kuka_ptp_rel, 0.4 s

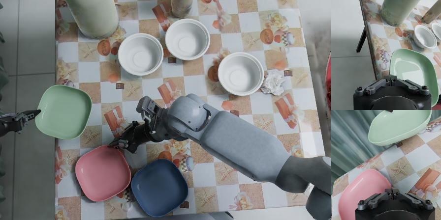R joints -37 72 -35 74 30 -33 -36, 320 154 28, -8 74 -67, 87 -28 -41, 3. L joints 66 -20 1 -89 -79 23 17, 416 335 106, 46 -49 -74, -23 -87 43, 2. Camera 156 7 1062, 24 -2 -97, -7 -100 0

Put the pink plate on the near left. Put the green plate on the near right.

R: PTP_REL {A1 1.01, A2 -0.43, A3 -1.65, A4 0.06, A5 1.96, A6 0.42, A7 1.01}
R: GRIP(0.0)
L: PTP_REL {A1 -0.24, A2 0.05, A3 0.29, A4 0.07, A5 -0.08, A6 -0.01, A7 0.08}
L: GRIP(0.0)
